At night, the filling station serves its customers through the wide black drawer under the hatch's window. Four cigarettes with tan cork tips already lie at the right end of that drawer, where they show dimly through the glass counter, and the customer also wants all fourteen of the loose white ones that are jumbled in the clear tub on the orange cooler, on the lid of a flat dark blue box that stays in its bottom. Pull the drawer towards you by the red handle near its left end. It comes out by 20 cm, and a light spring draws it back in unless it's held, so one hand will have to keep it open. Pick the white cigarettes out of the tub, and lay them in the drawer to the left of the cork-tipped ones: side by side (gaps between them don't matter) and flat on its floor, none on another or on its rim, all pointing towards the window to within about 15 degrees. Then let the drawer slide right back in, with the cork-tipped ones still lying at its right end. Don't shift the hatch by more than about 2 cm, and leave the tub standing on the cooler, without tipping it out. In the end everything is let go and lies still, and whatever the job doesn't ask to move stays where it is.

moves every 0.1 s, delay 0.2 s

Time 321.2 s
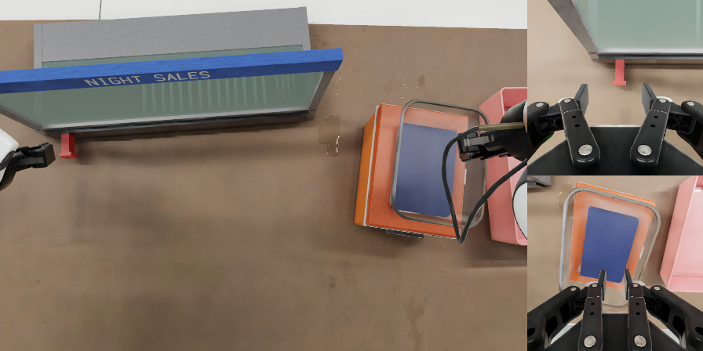C581 R583651275500600500600500507026e604586157 L402679283496591540600501508059e405584145

L501497495
L501497497
hold
hold
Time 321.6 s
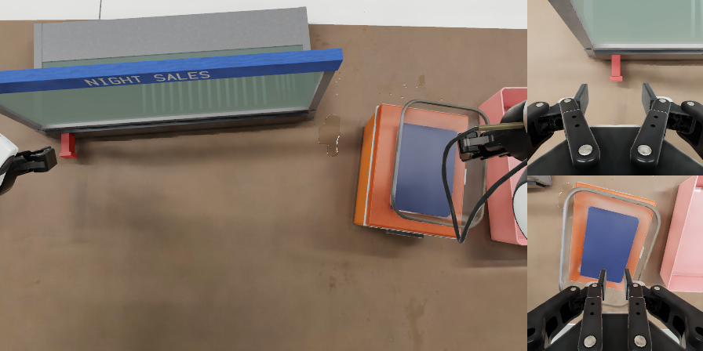C581 R583651275500600500600500507026e604586157 L403678282497591541600500508059e405583143

hold
L500502502
L500501502
L500501502
L500501502
L500501502
L500501502
L500501502
L500501502
L500501502
L500501502
L500501502
L500501502
L500501502
L500500502
L500499502
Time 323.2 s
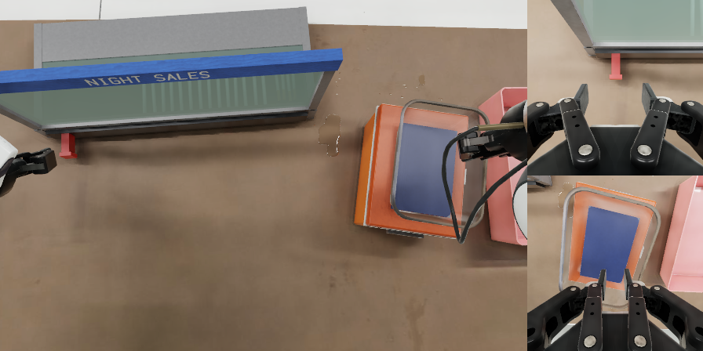C581 R583651275500600500600500507026e604586157 L403679281497592540600500508059e405583143

L500499502
L500499502
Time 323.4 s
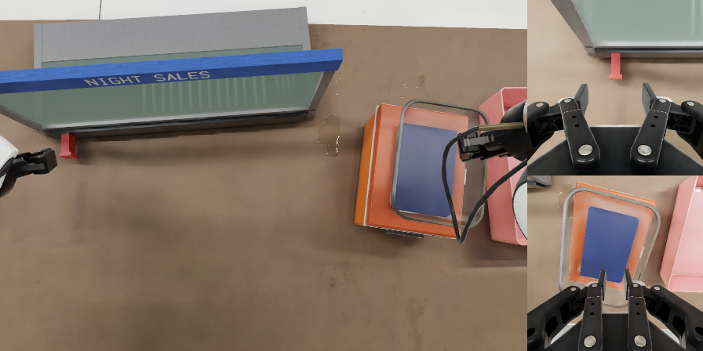C581 R583651275500600500600500507026e604586157 L403679281497592540600500508059e405583143

done
